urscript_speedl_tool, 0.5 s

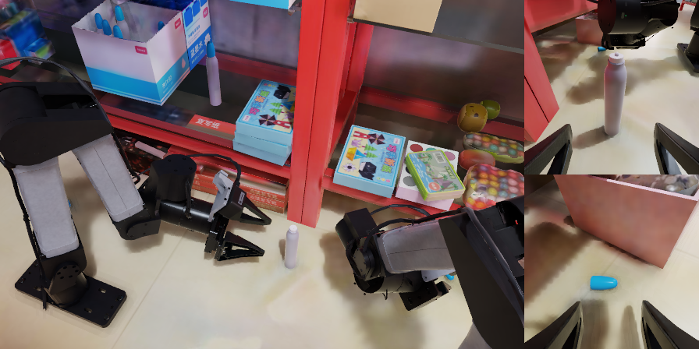R 311 695 395, 78 55 30, 27 14 -95, 50. L -3 657 455, 95 25 -18, -18 -4 -98, 69. Camera 736, 0 74 68, 100 0 0

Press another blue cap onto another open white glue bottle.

speedl(in_tool([0.000, 0.001, 0.010, -0.01, 0.00, 0.02]), a=5) # right
rq_move(128) # right
speedl(in_tool([0.001, 0.000, 0.000, 0.00, 0.00, 0.00]), a=5) # left
rq_move(77) # left
